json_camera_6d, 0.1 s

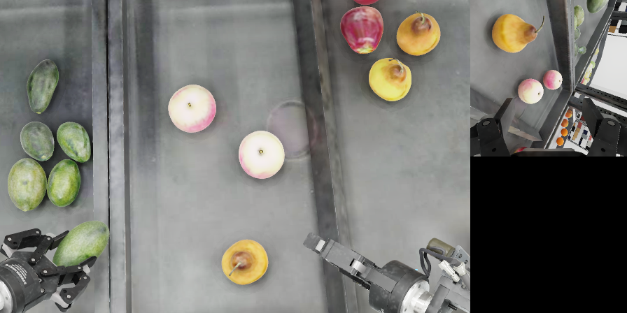R 126 135 1091, -69 -35 63, -50 -39 -77, 80. L -241 143 1129, 49 -28 82, -74 -63 23, 53. Camera 1274, 0 -28 -96
{"right": {"position": [0.126, 0.135, 1.091], "rotation": [-0.520, 0.849, -0.097, -0.500, -0.394, -0.771], "gripper": 0.080}, "left": {"position": [-0.241, 0.143, 1.129], "rotation": [-0.450, 0.728, 0.518, -0.744, -0.626, 0.233], "gripper": 0.053}}

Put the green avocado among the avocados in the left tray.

{"right": {"position": [0.125, 0.135, 1.091], "rotation": [-0.520, 0.849, -0.097, -0.500, -0.394, -0.771], "gripper": 0.081}, "left": {"position": [-0.268, 0.149, 1.151], "rotation": [-0.484, 0.731, 0.481, -0.745, -0.633, 0.210], "gripper": 0.013}}
